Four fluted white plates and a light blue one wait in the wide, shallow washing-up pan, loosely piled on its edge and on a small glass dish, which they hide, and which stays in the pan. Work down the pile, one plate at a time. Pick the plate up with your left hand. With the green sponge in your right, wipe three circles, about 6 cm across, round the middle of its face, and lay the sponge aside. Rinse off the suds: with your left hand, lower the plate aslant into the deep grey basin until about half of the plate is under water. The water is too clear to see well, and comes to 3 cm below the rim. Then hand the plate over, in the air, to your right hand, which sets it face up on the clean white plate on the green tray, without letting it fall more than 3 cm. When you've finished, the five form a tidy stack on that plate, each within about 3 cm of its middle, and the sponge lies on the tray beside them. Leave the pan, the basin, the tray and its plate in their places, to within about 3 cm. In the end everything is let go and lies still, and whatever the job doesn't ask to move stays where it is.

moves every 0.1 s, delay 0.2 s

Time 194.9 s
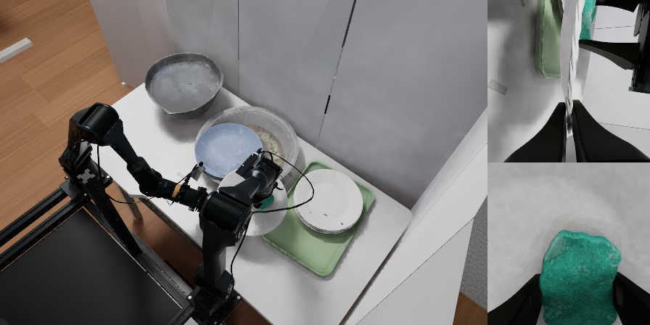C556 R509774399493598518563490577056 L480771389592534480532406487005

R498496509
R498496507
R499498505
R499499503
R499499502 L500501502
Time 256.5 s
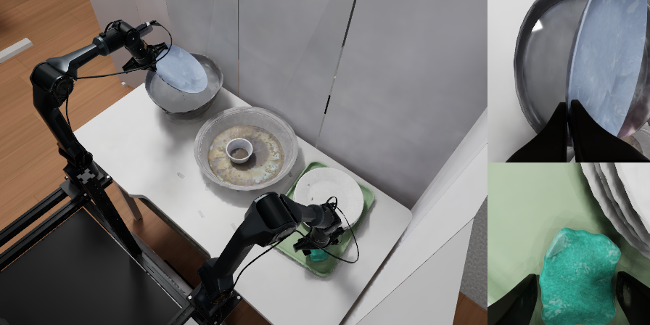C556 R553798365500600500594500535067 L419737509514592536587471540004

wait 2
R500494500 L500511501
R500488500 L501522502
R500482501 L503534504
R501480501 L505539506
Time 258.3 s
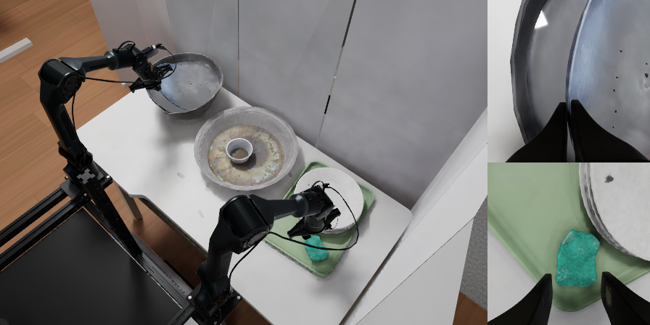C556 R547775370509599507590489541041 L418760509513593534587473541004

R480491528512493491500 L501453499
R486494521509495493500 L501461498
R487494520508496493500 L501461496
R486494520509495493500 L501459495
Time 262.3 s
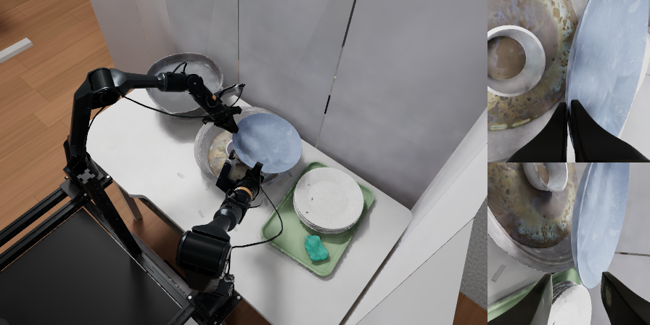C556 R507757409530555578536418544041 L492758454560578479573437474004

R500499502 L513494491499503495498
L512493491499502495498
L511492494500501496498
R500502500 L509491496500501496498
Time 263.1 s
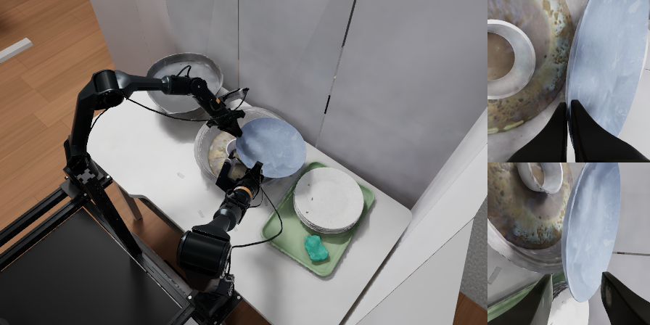C556 R507756410531553579536417542041 L495759452560576477571435472004

L505492497
L503494498
L501496498
L501497500
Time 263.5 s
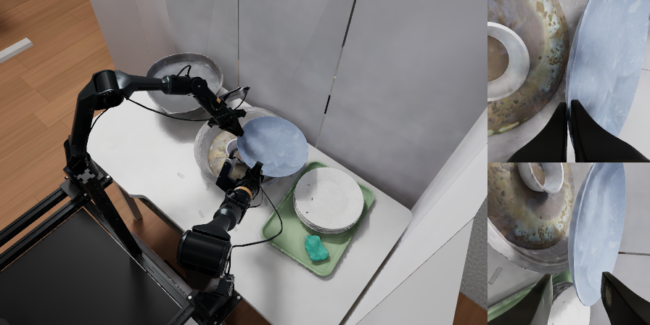C556 R507756410531553579537417542041 L496758451562575477570434472004

L500498500
hold
hold
hold
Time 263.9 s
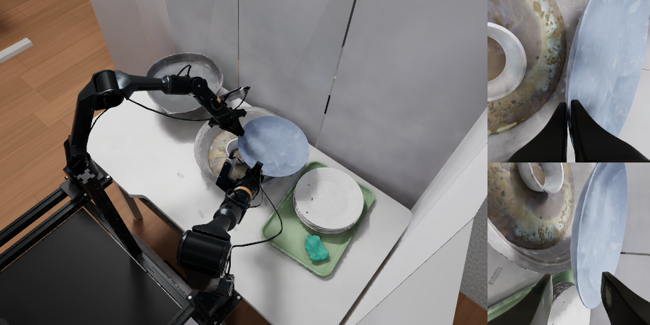C556 R507756410531553579537417542041 L496757451562575477569433472004

R503504508499500500500
R505507514498500499500
R505505514
R506501515
R506501515500500498500
R506501515
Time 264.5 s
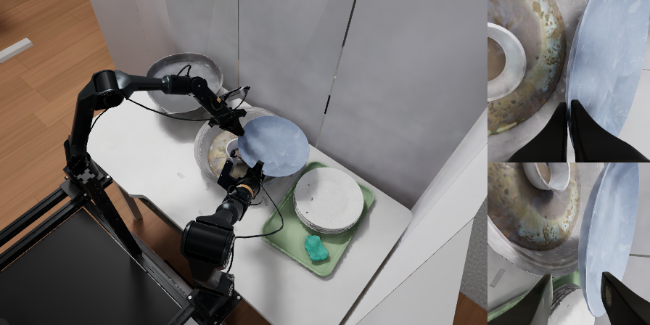C556 R508760412531556577537419545041 L496757451562574477569433471004

R504499511
R504498509
R504498510
R504499511
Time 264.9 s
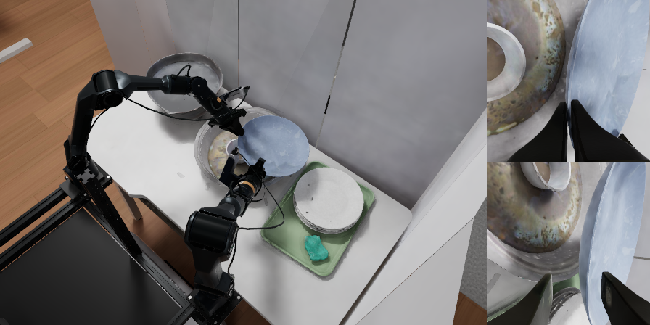C556 R509762415531557576537419546041 L496757451563574477569433471004

R504499511
R503499510
R502497508502499499460
R502495506502499499460
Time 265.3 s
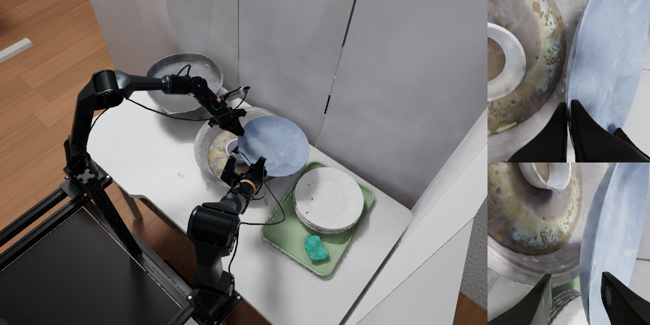C556 R510764418531557576537419546041 L496757451562574477569433471004

R501495504502499499475
R501496503501499499495
R502495502
R502495502
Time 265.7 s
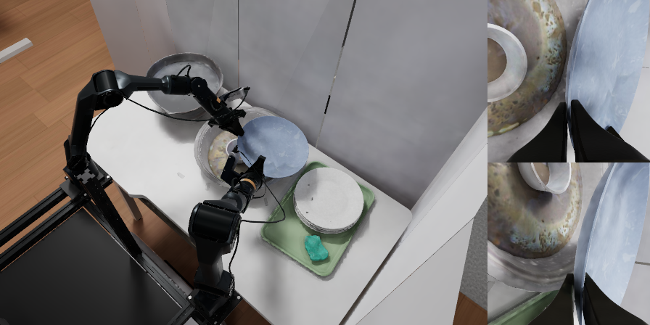C556 R509764419530557577536419546005 L496757451562575477568434470004

R502495502
R502496502
R502496502
R502496502
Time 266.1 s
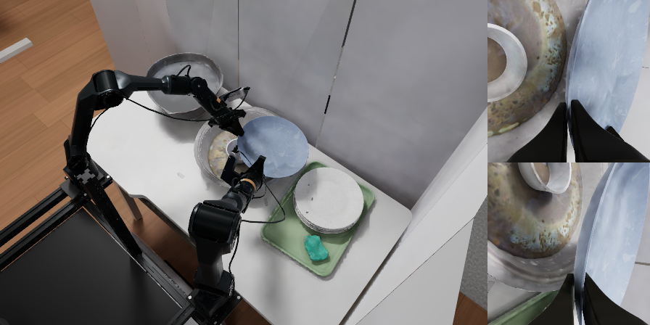C556 R510764419530557577536419546005 L496757451562575477568434470004

R502496502
R501497501
R501497501
R501498501
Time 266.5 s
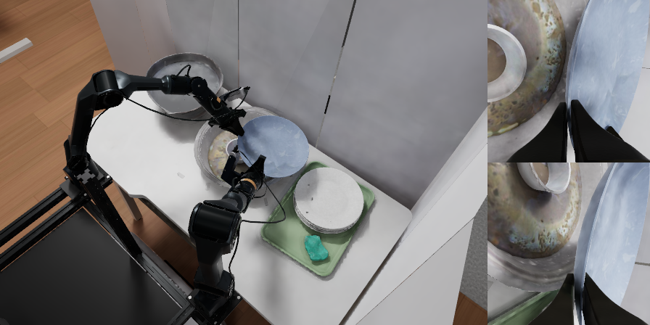C556 R510764419530557577535419546005 L496757451562575477568433470004

R501498501
R501498501
R500498501
R500498501
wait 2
L500501500499499500528
L500500500499499500528
L500502500501502500518
R499502499 L500504501504504500500
R498503498 L500503502505504499500
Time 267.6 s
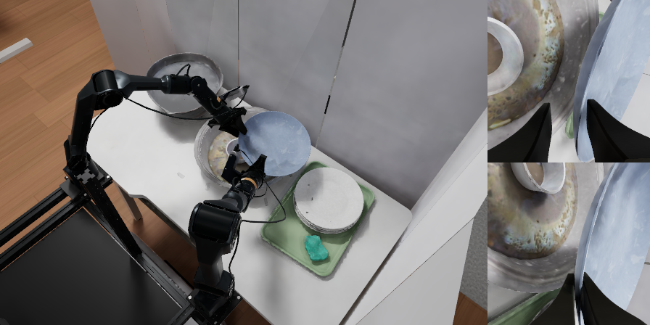C556 R510762420531555577536418544004 L496756451563574476570433477029

R498503498 L500503502504503499500
R498503498 L500503502503502500500
R499503498 L493494504
R499503498 L485486507
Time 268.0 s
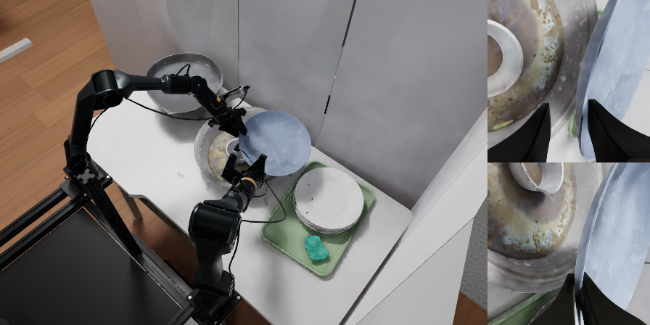C556 R510762420531555578536418544004 L496756450563574476569433473030

R504503495498501500497 L473481508502500502500
R508503493498502500497 L463479510502499503500
R509503492498503500497 L464484508502499504500
R513504490498504499497 L461491507503499505500
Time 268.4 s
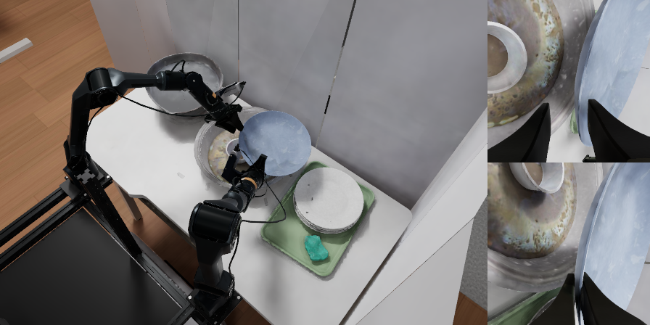C556 R511762419532555577536418544004 L490750453563575477569433471030

R515504488498505499497 L458496506504499506500
R519504486498506499497 L454498506505499507500
R514502490499505500497 L466499505503499506500
R516502488498506500497 L466500505503499506500
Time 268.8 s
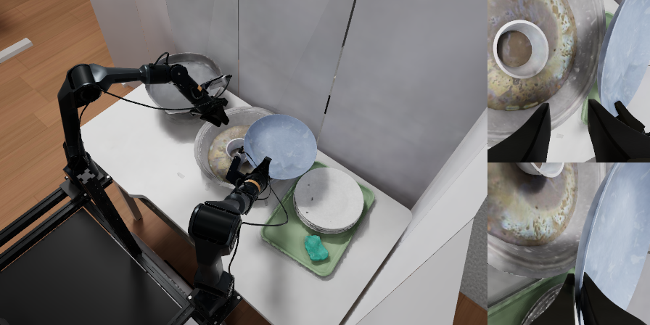C556 R515763416535556575537418544004 L480747455560578481571437468030

R519503486498507499497 L462502505504499506500
R524504483497508499497 L455503505505498507500
R517504486498506500497 L466503504504499506500
R517503486498506500497 L465503504504499506500
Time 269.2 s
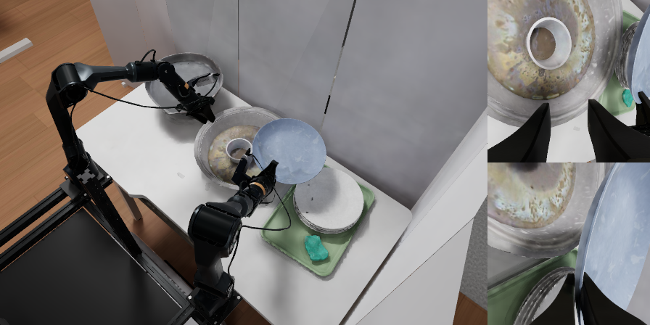C556 R521763413541557572539418543004 L468746457556582485574443466030

R519503485497507499497 L461503504505498506500
R524504482497508499497 L454504505506498507500
R518504486498506500497 L466503504504498506500
R517504486498506500497 L465504504504498506500
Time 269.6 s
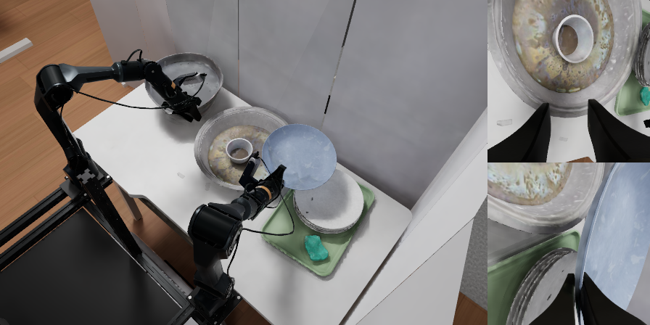C556 R527764408547557567540418542004 L457746459552585491577449462030

R518504485498507500497 L461504504504498506500
R522505482497508499497 L454505504505498507500
R517504486497506500497 L465504503504499506500
R517505486497506500497 L465505502505499506500
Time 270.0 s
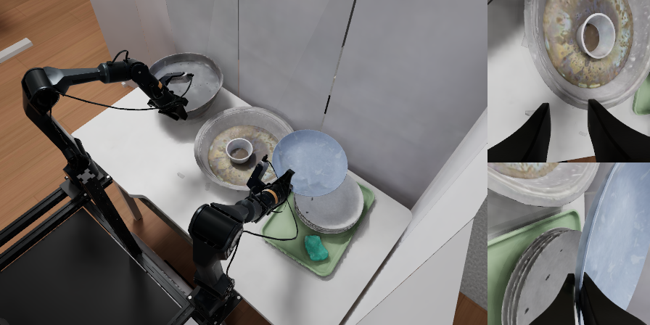C556 R535764403553558562542419540004 L443746461547588497581456461030

R519506485497507500497 L461505503506499507500
R523505483498508499497 L454505503506498508500
R517505487498506500497 L465505503505498506500
R516506489499505500497 L465505502505498506540
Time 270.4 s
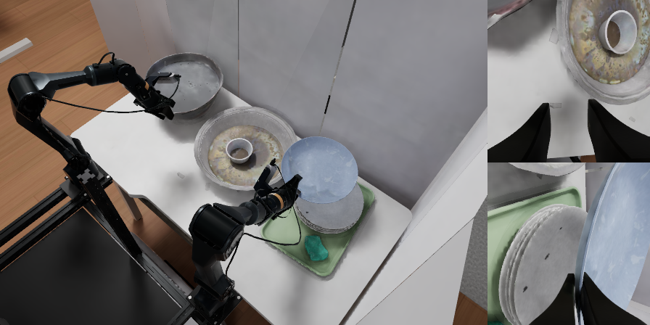C556 R540765399557559557544419539004 L433746462543590503583462459030

R516507490498505499497 L461505502505498507540
R518508489498506499497 L454506503506498508540
R514506493499505499497 L464505502505499507536
R512505495500504499497 L466505501505499507523
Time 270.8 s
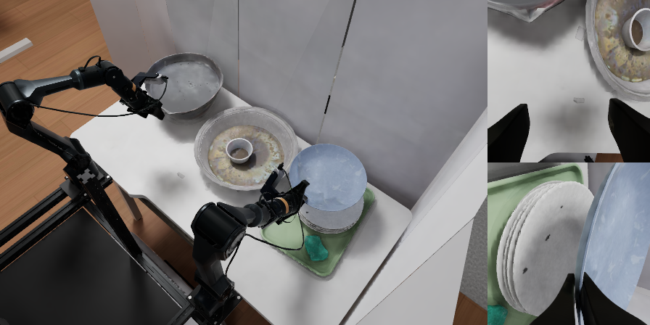C556 R545766394561559552546420538004 L422747463537592509586469459071

R510505496500503500497 L466505501505499506508
R510506497500503500497 L465505501505499506500
R508506498 L469505500505499506500
R506504499 L476504500503499505500
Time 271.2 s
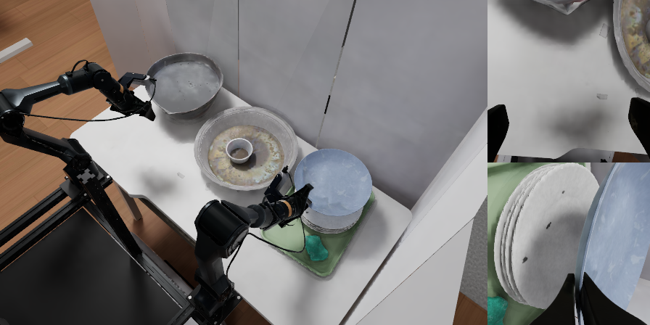C556 R548768392563560549547420537004 L411747464532593516588477458099

R505505500 L480504500503499505500
R504506501 L483504500502499504500
R503507501 L484504499502499504500
R502507501 L485504499501499504500
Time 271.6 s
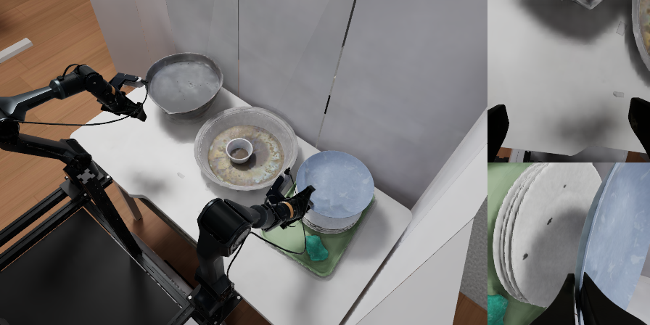C556 R549769391564560549547420537004 L404748464529594520589482458099

R502507500 L486504499501499503500
R501508500 L487504499501499503500
R501509499 L487504499501499503500
R500508499 L490504499501499503500
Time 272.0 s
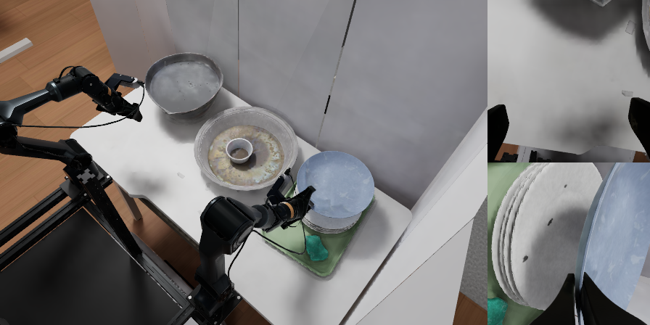C556 R549770392564559549546419537004 L401748464527594522589485458099

R500506499 L493504499
R500505499 L495504499
R500505499 L496503499
R500505499 L496503499
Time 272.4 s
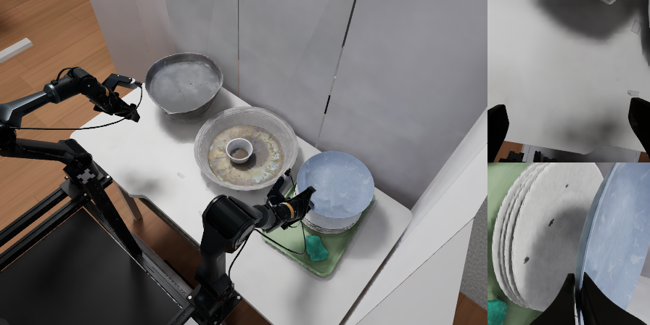C556 R550771392564559549546419536004 L399748465525594524590487458099

R500504499 L496503499
R500503499 L497503499
L498502499
hold
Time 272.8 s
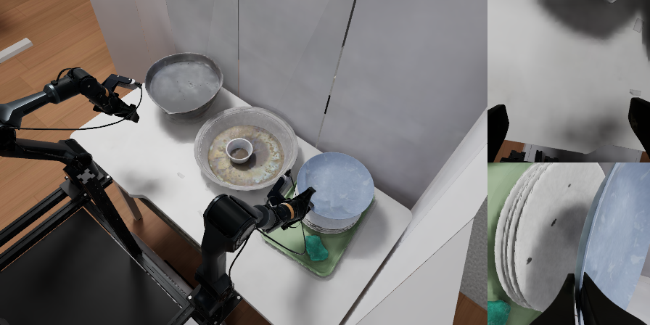C556 R550772392564559549547420536004 L398748465525594524590487458099

hold
hold
hold
R498505501498501502497
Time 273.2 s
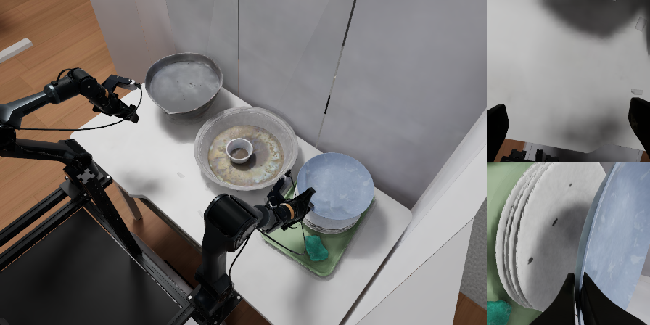C556 R550772392564560549547420536004 L398749464524594524590488458099

R496510502495501505497
R495513502494500506497
R495513504494499507497
R496513504497499505497
R497513505498499502497
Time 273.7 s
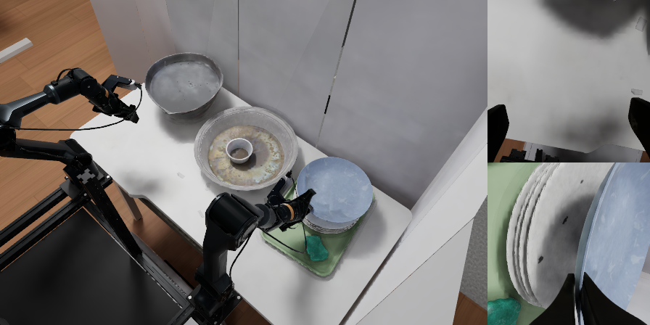C556 R549775391562564545551423539004 L397749464524594524590488458099

R498508504
R499502504
R500499504501499500519
R499499503501499500519
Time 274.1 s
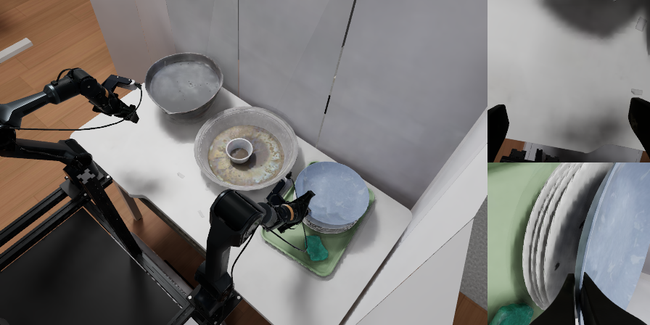C556 R548779391560567543553426541004 L397749464524594524590488458099

R499499503501499500513
R499500502
hold
hold
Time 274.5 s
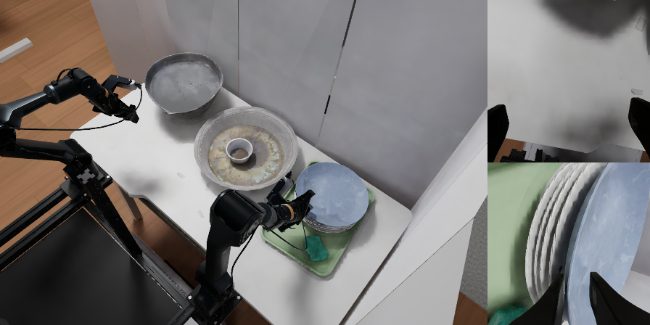C556 R548779392560566544553425540021 L397749464524594524590488458099

hold
hold
R494501496
R489501492
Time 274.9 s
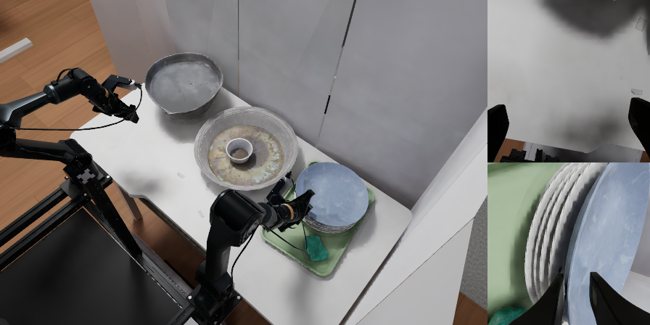C556 R548779392560566545553425541021 L397749464524594524590488458099

R483498487
R480493485
R481482488503501499500
R483474490505500498500
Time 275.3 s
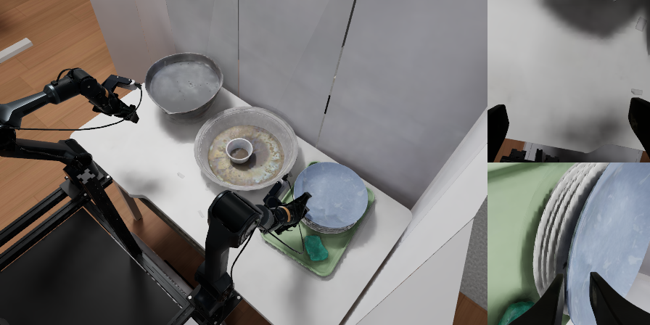C556 R545779389559567544553426542021 L397749464524594524590488458099

R485460496510500496540
R485451500514499495540
R486448502516498495540
R487449502517499495540
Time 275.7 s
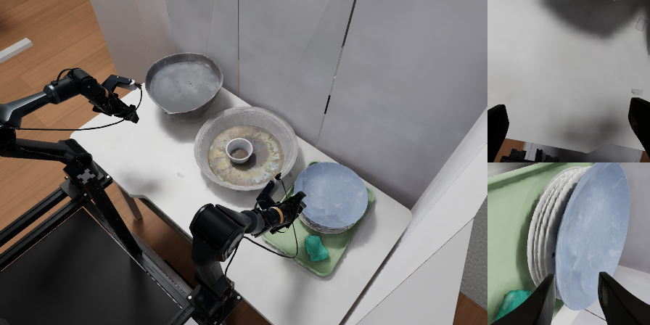C556 R540768388562560550549420535046 L397749464524594524590488458099

R488459502514498497532
R490467502511498497515
R492483500506499499500
R494494499
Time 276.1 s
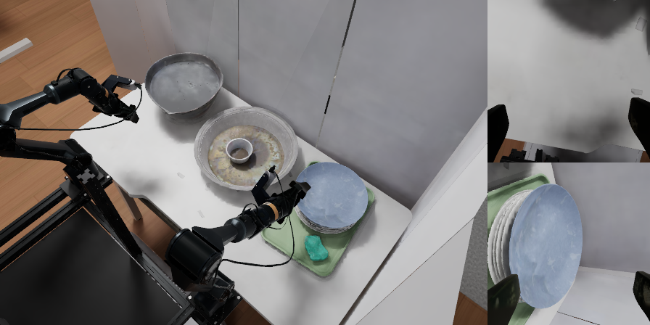C556 R538751390566545560543412519098 L397749464524594524590488458099

R496500498
R497501498
R497501498
R497501498
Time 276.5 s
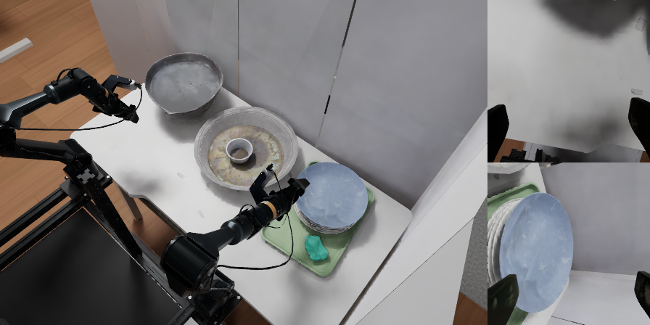C556 R537748390566542563542410516099 L397749464524594524590488458099

R498502498
R499502499
hold
hold
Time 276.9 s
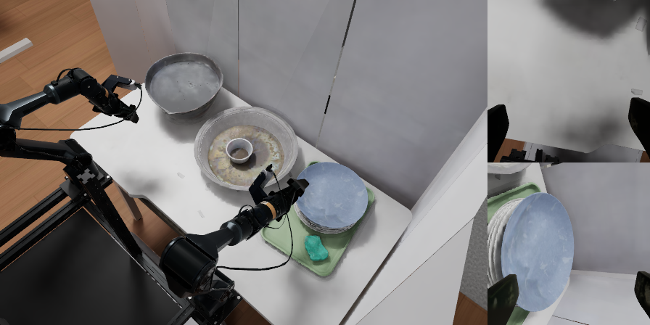C556 R536748390566542563542411516099 L397749464524594524590488458099

hold
hold
hold
hold
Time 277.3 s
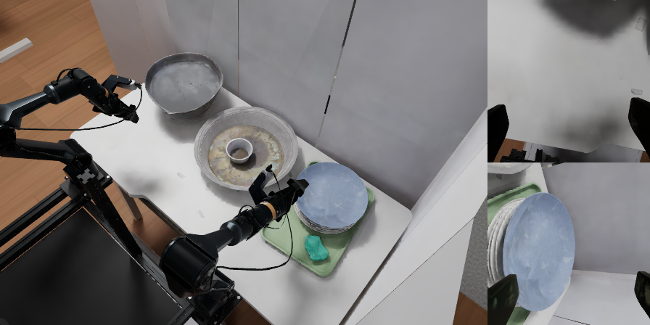C556 R536749390565542563542411516099 L397749464524594524590488458099

hold
hold
hold
hold
